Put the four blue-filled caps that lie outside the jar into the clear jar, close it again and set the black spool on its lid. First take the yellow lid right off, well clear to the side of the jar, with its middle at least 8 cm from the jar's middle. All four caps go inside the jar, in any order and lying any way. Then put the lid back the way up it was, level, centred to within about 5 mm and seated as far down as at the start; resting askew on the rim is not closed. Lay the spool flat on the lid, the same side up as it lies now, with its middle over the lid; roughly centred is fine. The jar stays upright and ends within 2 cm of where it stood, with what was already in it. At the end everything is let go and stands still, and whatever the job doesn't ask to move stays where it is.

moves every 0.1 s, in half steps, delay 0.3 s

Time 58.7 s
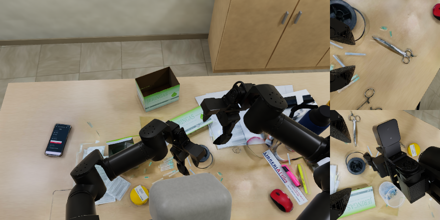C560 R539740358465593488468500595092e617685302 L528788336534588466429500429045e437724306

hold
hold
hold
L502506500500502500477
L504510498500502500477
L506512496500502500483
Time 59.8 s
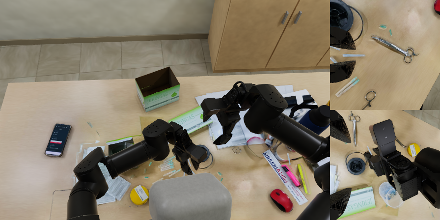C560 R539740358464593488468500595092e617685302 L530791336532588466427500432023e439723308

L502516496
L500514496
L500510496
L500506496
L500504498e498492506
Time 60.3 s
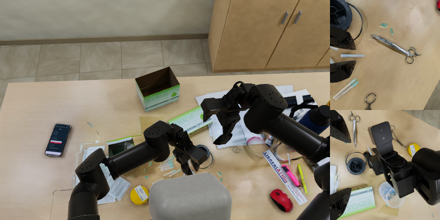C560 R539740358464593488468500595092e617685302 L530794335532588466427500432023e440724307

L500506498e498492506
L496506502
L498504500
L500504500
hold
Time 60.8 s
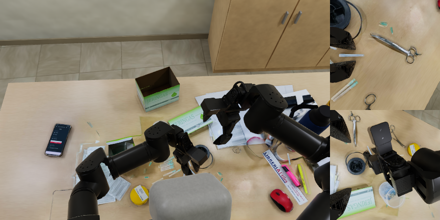C560 R539740358464593488468500595092e617685302 L530796335532588466427500432023e440723308

L500504500
L500500500
hold
hold
hold
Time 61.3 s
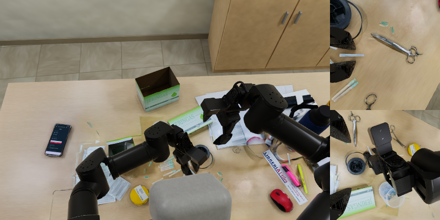C560 R539740358464593488468500595092e617685302 L530796335532588466426500432023e440723308

L500500500500500500478
L500502500500500500478
L500502500500500500485
hold
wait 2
L498482500
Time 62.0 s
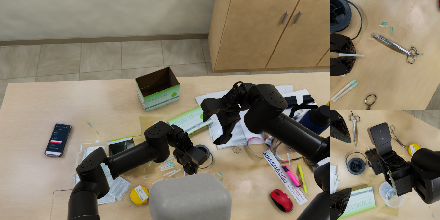C560 R539740358464593488468500595092e617685302 L530796335532588466427500432005e440723308

L498462500
L493426514
L485402527504502500496
L466400550508500502496
L455406560508500504496
L443420573510500506497
L442426577512502507497
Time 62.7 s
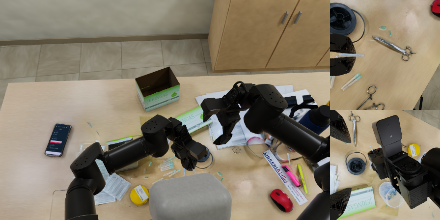C560 R539740358464593488468500595092e617685302 L527782338530589466426499433004e436718311

L445444569510502508497e479440525
L453456560512502507497e481442521
L454468552512502509497
L456470548513502511497
L456472550515502513497
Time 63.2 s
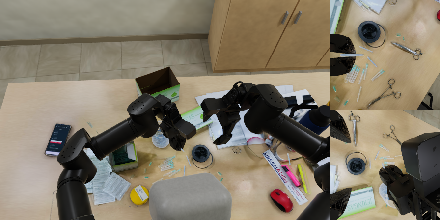C560 R539740358464593488468500595092e617685302 L513765354524593473425500434004e431706316

L462476546517502513497e491452512
L466482540517502513497e490452510
L466484534517504515497
L473488527515504513497
L489492513508504508497
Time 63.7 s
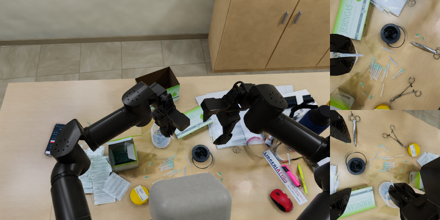C560 R539740358464593488468500595092e617685302 L502759366514598485424500435004e428696319

L489494513506502506497e496472504
L487494517508502506497e496466506
L485492515508502508497
L488496509504502506497
L492498508504502504497
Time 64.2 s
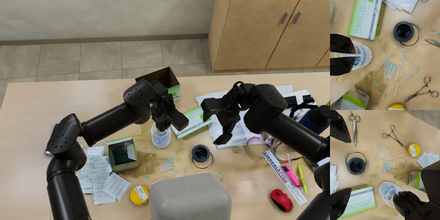C560 R539740358464593488468500595092e617685302 L497757372505600494423500437004e427690320

L492498510
L494498508504502502497e498478502
L492500510e498476502
L490502508
L492504506
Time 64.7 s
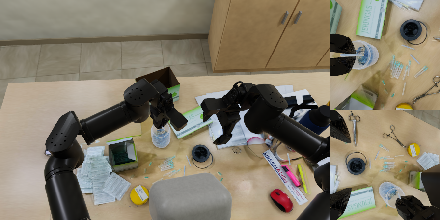C560 R539740358464593488468500595092e617685302 L495757374501600498422500437004e427687321

hold
hold
hold
hold
L502510498
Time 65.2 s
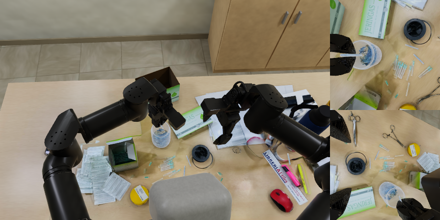C560 R539740358464593488468500595092e617685302 L493757376501600499422500438004e427685321

L504522498
L502532498
L502532498
L500530498
L502526498
L502518498
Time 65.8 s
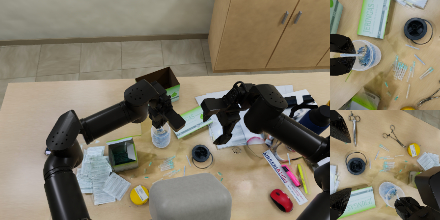C560 R539740358464593488468500595092e617685302 L493761376501600500422500438004e427686321

L502514498
L502514498
L502514498
L502510498
L502510498
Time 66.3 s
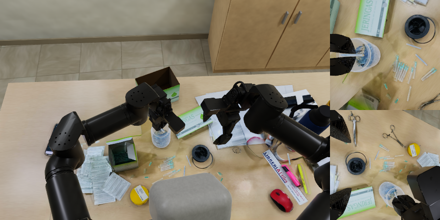C560 R539740358464593488468500595092e617685302 L493766376501600500422500438004e428688321

L502514498
L502510498
L502506498500500502514
L502502500502500502508
L502500498500500500505
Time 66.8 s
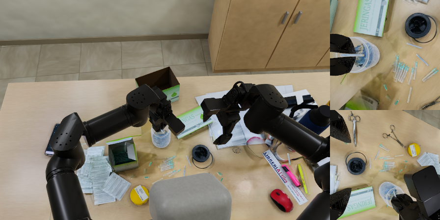C560 R539740358464593488468500595092e617685302 L493769376501600499422500438004e428689320

hold
hold
hold
hold
hold
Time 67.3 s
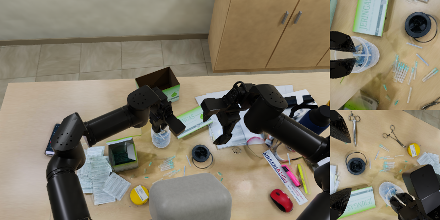C560 R539740358464593488468500595092e617685302 L493769376500600500422500438011e428689320

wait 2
R494514494500494498460 L500484500
R488528491502488498460 L500468500
R483540483502476494460 L500444504
R483544481502468492475 L500432504
R483544483502466492490 L480434505502500500540
R487542485502468494500 L460442504502500500540
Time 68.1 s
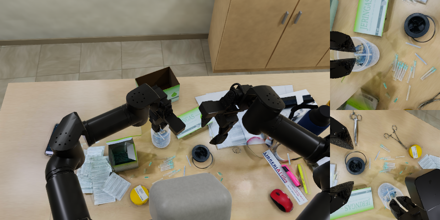C560 R538743357467593487462499593061e616686303 L493765375500600499422499437011e427688320

R491530488502478496500 L462460506502500500540
R494528490502482496500 L456468504502500500540
R491528488502478494500 L444470501502502500540
R489532486502476494500e483496515 L434466505502500500530e455470480
R487532489504476496500e485494513 L436468505500500500517e459470480
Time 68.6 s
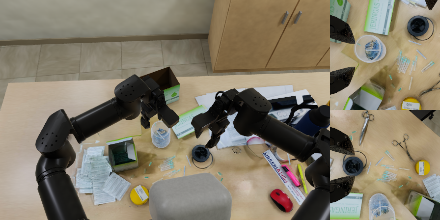C560 R534752354476595483440499580044e612688306 L486752376500600499422500437056e421682319

R492530492504476496500 L430472505502500502506
R492528490504476496500 L430478503
R490532490504474494500 L430480501
R489536488504472494500 L432478501
R491532488504476496500 L442480503
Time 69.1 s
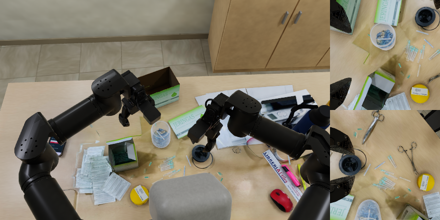C560 R532759351483597482424499565044e609688309 L470745376500600500422500438093e411677314

R491534488506474496500 L454484504
R487542487506468496500 L460488504
R485548485506464498500 L476490503e492480492
R487548487506464498500 L492494502e498478498
R489546488508464496500 L496498502
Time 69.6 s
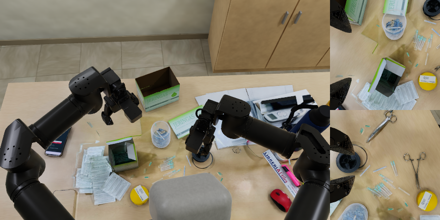C560 R530767349492598484410500544044e604690311 L455742376500600500422500438093e404676308

R489544488508464498500
R491542488508464498500
R494540492508464498500
R494522494504480500500
R496520496504482500500 Le502484502
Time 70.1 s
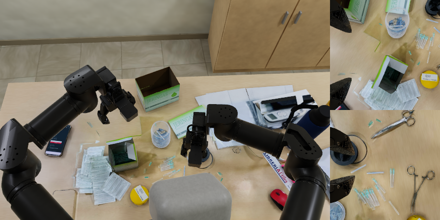C560 R527778347498599490401500511044e598693313 L453741377500600500422500437093e403673307

R496522496506474500500 Le502482500
R496520494504478500500
R498516496504482500500
R498516498504480500500
R496514496504482502500
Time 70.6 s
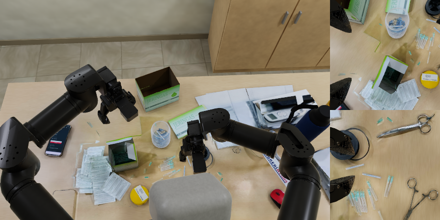C560 R526784346500600496401500488044e595694315 L453740377500600500422500438093e403671307

R498512498504486502500
R498512498502488500500
R498514496500490500500 Le502484500
R498512498502490500500 Le502482500
R500508498502494500500
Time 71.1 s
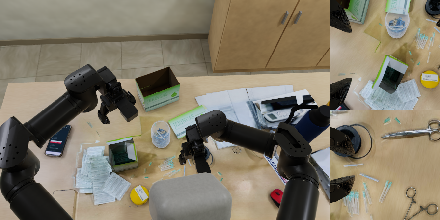C560 R526787346500600499404500473044e594695315 L453740377500600500422500438093e403671307

R498504496
R496502494
R498502496
R498502496
hold
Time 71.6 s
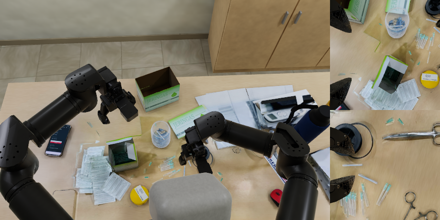C560 R526789346500600501405500468044e593695315 L453740377500600500422500438093e403669307

hold
hold
hold
R500504500500500500472
R502508500500500500472
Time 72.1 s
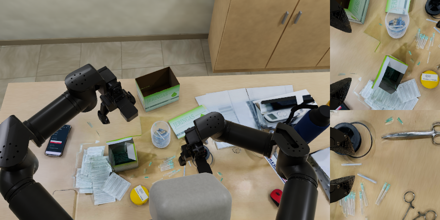C560 R526789346500600500405500468044e593695315 L453740377500600500422500438093e403669307

R502512500498500500479
R502512500498500500493
R504512500
R504512500
R504512500
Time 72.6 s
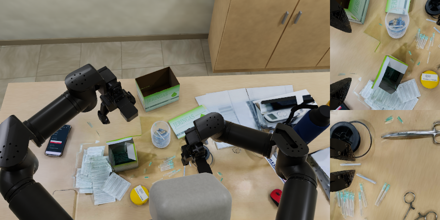C560 R526791346500600500405500468018e593696315 L453740377500600500422500438093e403669307

R502512500
R500512498
R502512498
R502512500
R502510500
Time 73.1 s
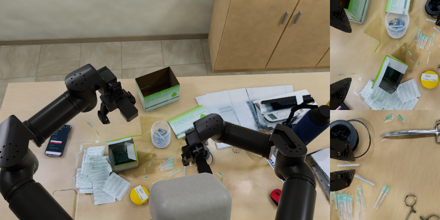C560 R526794346500600500405500468017e592697315 L453740377500600500422500438093e403669307

R500506500
R500504500
R502504500
R502506498
R502506500
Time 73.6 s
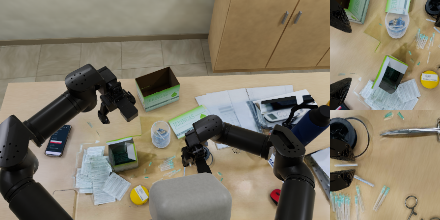C560 R526796346500600500405500468017e592698315 L453740377500600500422500438093e403669307

R502504500
R500504500
R500500500
hold
hold
